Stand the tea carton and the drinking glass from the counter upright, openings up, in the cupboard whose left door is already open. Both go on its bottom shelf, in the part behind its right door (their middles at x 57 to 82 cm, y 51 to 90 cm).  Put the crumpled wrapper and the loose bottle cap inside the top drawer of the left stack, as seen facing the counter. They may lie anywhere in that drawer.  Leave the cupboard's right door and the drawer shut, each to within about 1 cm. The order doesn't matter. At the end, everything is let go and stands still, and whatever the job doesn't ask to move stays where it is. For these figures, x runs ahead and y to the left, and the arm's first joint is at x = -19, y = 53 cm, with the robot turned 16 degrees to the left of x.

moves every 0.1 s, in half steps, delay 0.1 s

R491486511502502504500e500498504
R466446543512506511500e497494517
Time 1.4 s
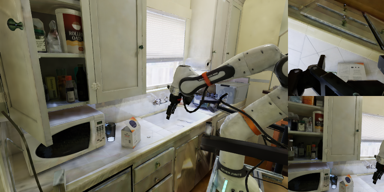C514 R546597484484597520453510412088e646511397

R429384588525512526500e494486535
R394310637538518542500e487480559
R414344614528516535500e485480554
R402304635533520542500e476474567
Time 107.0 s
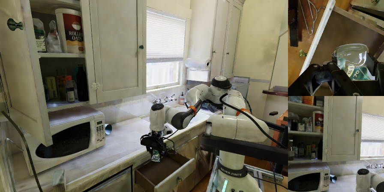C514 R522651452502599512409497542052e627554494

R520534489501508505490
R505546528500506507490
R492554555499506509490
R480550560498506511490e520514502
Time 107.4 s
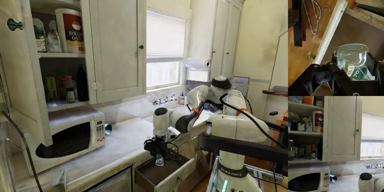C514 R527656450503599514410497544052e627554494

R473556563498504511490
R467564562498500511490
R466574563498500511490
R467556546497498510490
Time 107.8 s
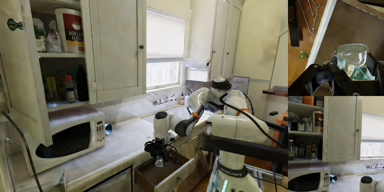C514 R527665459502599514412495546052e630556495

R467562537497498510490
R463572529497498510490e485560519
R463588529497498510490e480576523
R462572518495498509490
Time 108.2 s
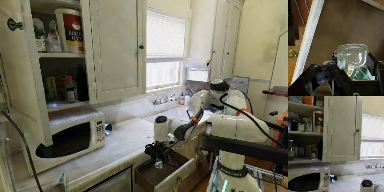C514 R527673466501599516412494547052e630559496

R463578509495498509490
R462580506495498509490
R462582506495498509490e488592516
R464580502495498509490e492594514
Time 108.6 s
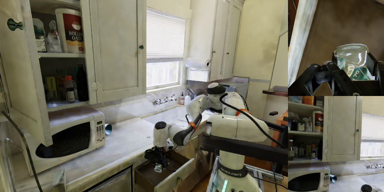C514 R527684469501599516412493546052e628566498

R464572498493500508490
R468564495493500508490
R470554496494500506490
R471540497496498507490
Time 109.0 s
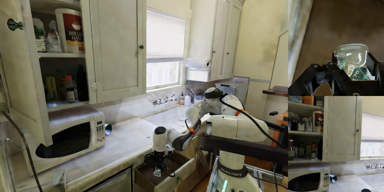C514 R526692469500599515412493547052e627574499

R472534496497498505490
R474532497499498506490
R474534497499498506490e495546501
R476536498499498506490e495546501
